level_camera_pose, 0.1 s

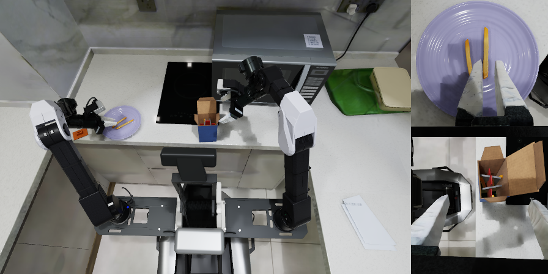R 52 653 488, -66 75 7, 10 -1 100, 97. L -440 819 545, 61 68 41, 55 2 -84, 16. Camera 888, -2 87 49, 100 2 0
R513663372434575507510499600097 L390705386561568541555502416016

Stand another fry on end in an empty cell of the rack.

R513663372434575507510499600098 L389705386562567541556500417016
